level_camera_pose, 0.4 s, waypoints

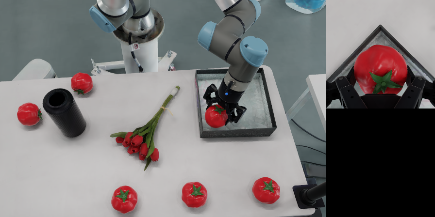R 196 900 456, -18 97 -19, -72 0 69, 79. Camera 973, 1 88 47, 100 -1 0
R549725364482597481428500569079

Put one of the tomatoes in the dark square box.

R548731363482597481428500569039
